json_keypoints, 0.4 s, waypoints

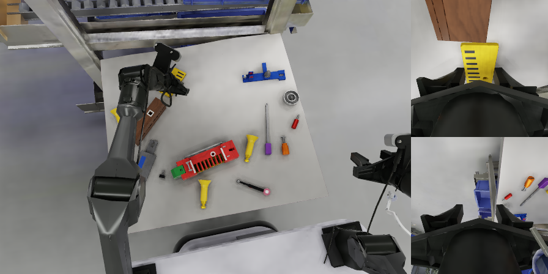R 208 -325 147, 55 -6 -83, 10 99 0, 58. L 561 106 15, 38 -33 -87, 65 76 0, 43. Camera 161 84 750, 27 -6 -96, -19 -98 1
{"right": {"points": [141.6, -317.4, 246.7, 203.8, -363.6, 147.0, 212.0, -285.7, 146.8]}, "left": {"points": [515.2, 145.7, 119.3, 581.3, 130.5, 15.4, 540.3, 82.3, 15.6]}}

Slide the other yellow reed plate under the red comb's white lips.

{"right": {"points": [158.3, -309.3, 252.2, 214.9, -349.4, 146.1, 228.8, -269.3, 154.8]}, "left": {"points": [507.7, 142.9, 146.3, 559.8, 111.0, 42.5, 546.8, 95.8, 42.6]}}
